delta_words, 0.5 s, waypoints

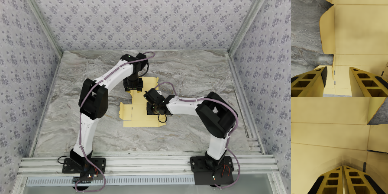R 38 927 481, -22 89 41, 98 19 12, 0. L -63 863 562, -1 100 5, 100 1 2, 33. Camera 942, 0 86 52, 100 0 0

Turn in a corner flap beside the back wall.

R right 2 down 3 near 2 tipnear 1 L left 12 up 15 away 32 tipaway 5 cw 1 tipleft 1 open 5
